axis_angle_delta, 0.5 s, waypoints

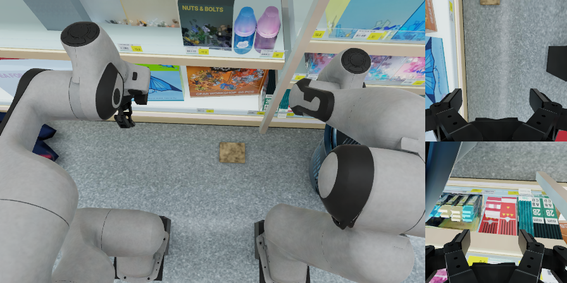R 501 -358 256, 29 -10 -95, -1 99 -10, 61. L 341 247 390, 3 -2 -100, -100 0 -3, 85. Camera -14 5 1114, 34 1 -94, 4 -100 1

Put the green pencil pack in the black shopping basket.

right position: 4.2 4.6 -13.1; rotation: 0.93 -0.27 0.23 10.9; gripper: 6.1
